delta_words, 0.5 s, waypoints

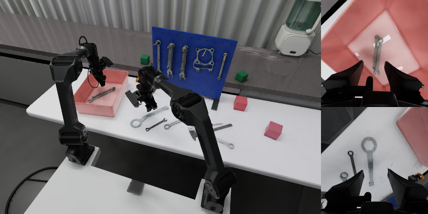R -77 666 664, -13 98 17, -57 -21 79, 63. L -353 665 862, 1 99 10, 63 8 -77, 57. Camera 765, 0 72 70, 100 0 0

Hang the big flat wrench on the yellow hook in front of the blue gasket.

R right 1 down 77 near 1 tipnear 3 cw 1 tipright 3 close 17 L left 1 down 74 away 2 tipnear 6 tipright 1 close 35
